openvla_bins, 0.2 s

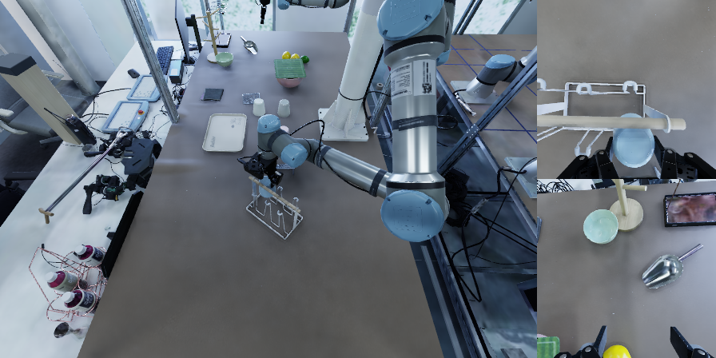R -43 -1095 1722, -15 63 76, 6 -76 64, 88. L -8 13 1048, -3 63 78, -79 -49 36, 62. Camera 1004, -1 -58 -81

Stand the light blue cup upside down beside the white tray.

128 128 128 128 128 128 255 132 121 126 119 122 132 61
